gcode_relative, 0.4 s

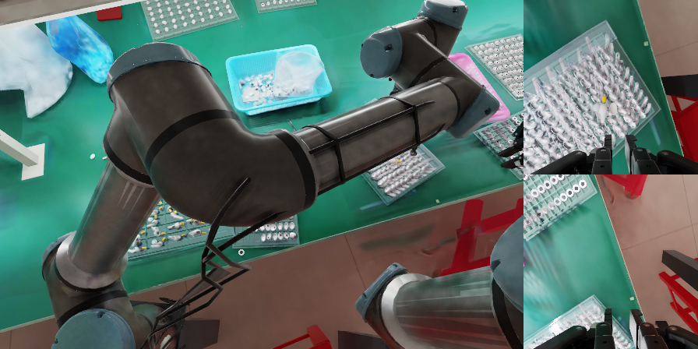R 416 -459 173, 0 26 -97, -100 0 0, 22. L 474 -243 105, -31 0 -95, -95 0 31, 17. Camera 69 16 765, 42 7 -90, 8 -100 -4

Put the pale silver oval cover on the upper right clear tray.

T1 G91 G1 X0.0 Y0.0 Z0.0 A0.0 B0.0 C0.0 S22.0
T2 G91 G1 X0.5 Y-0.5 Z-0.7 A0.0 B0.0 C0.0 S17.9
